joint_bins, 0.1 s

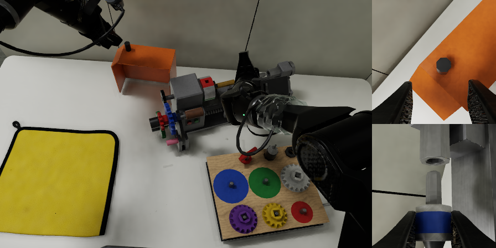R joints 28 119 -70 85 -39 8, 504 -200 118, 78 -29 -55, -61 -23 -75, 26. L joints -7 126 -119 -26 63 52, 537 161 217, 37 -44 -82, -77 -64 -1, 39. Camera 6 -54 708, 51 3 -86, 6 -100 0

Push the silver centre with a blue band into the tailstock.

128 128 128 128 128 128 0 128 128 128 128 128 128 101
